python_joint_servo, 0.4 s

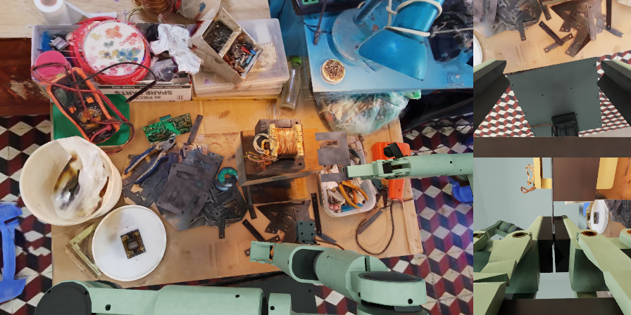R joints 115 -71 -80 -55 113 92 -5, 477 -223 257, 7 100 0, -1 0 -100, 1. L joints 5 106 -30 -75 -74 107 -84, 349 -44 292, -1 -2 -100, -25 -97 2, 73. Camera 440 129 907, 15 -17 -97, -15 -98 15
right.servo_j([2.008, -1.237, -1.398, -0.951, 1.981, 1.606, -0.095])
right.gripper.move(0.001)
left.servo_j([0.088, 1.851, -0.528, -1.302, -1.289, 1.865, -1.475])
left.gripper.move(0.073)

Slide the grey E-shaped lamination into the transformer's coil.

right.servo_j([2.130, -1.201, -1.446, -0.792, 1.996, 1.639, -0.128])
right.gripper.move(0.000)
left.gripper.move(0.075)
